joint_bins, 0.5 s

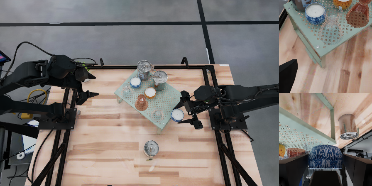R joints 1 53 41 -29 -10 -8, -35 -166 208, -19 73 -65, -97 -25 1, 62. L joints 16 54 71 -62 -1 1, 68 213 312, 20 -67 -72, -96 -27 -1, 79. Camera -255 10 934, 42 1 -91, 0 -100 0

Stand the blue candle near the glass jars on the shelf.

103 143 135 131 109 111 66 128 128 128 128 128 128 254
